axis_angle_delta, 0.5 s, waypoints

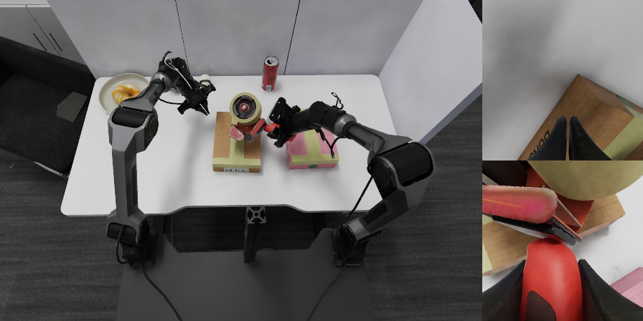R 324 -96 151, 32 49 -81, 89 -45 8, 33. L 442 133 94, 0 -33 -94, 51 -81 28, 0. Camera -187 14 934, 46 -1 -89, 0 -100 1

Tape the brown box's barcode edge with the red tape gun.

right position: 1.5 1.5 -2.1; rotation: 0.30 0.80 0.52 24.6; gripper: 0.0
left position: 0.1 -0.1 0.4; rotation: -0.42 -0.88 -0.21 0.5
